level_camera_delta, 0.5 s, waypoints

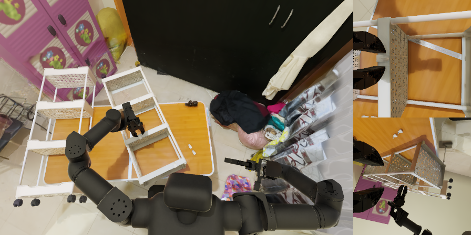R 307 1136 214, -93 26 27, -31 -94 -15, 46. L -228 1194 397, 5 100 -9, 91 0 42, 28. Camera 1427, 1 92 39, 100 -1 0

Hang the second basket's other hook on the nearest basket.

R500500500500500500501 L498515500500500501488
